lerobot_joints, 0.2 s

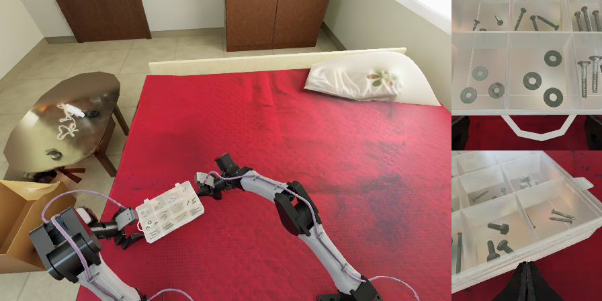R joints 38 154 124 -20 -47 -39, 419 167 58, -10 85 -51, 99 10 -2, 0. L joints 40 117 64 -50 46 109, 304 404 45, 35 -65 -67, -90 -44 -3, 89. Camera -67 56 907, 64 -1 -76, -6 -100 -3
{"right_j1.pos": 37.7, "right_j2.pos": 153.6, "right_j3.pos": 124.3, "right_j4.pos": -19.7, "right_j5.pos": -47.5, "right_j6.pos": -39.1, "right_grip.pos": 0, "left_j1.pos": 39.5, "left_j2.pos": 116.6, "left_j3.pos": 64.3, "left_j4.pos": -50.5, "left_j5.pos": 46.4, "left_j6.pos": 109.4, "left_grip.pos": 99}

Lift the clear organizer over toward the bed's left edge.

{"right_j1.pos": 40.0, "right_j2.pos": 160.3, "right_j3.pos": 129.5, "right_j4.pos": -17.9, "right_j5.pos": -50.1, "right_j6.pos": -40.1, "right_grip.pos": 0, "left_j1.pos": 39.5, "left_j2.pos": 120.8, "left_j3.pos": 61.8, "left_j4.pos": -47.5, "left_j5.pos": 51.0, "left_j6.pos": 110.3, "left_grip.pos": 100}
